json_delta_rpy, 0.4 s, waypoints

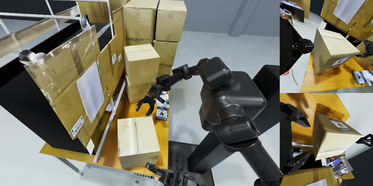R 443 -8 212, 42 67 -60, 68 21 71, 103. L 343 332 221, 73 -40 -56, -67 -21 -71, 0. Camera 361 552 1041, 11 -69 -72, -99 -16 1

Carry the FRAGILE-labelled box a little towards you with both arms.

{"right": {"position": {"x": 8.7, "y": 14.9, "z": -14.8}, "rotation": {"roll": -0.1, "pitch": 0.0, "yaw": 0.1}}, "left": {"position": {"x": 11.3, "y": -8.2, "z": -8.2}, "rotation": {"roll": 0.2, "pitch": 0.0, "yaw": 0.1}}}
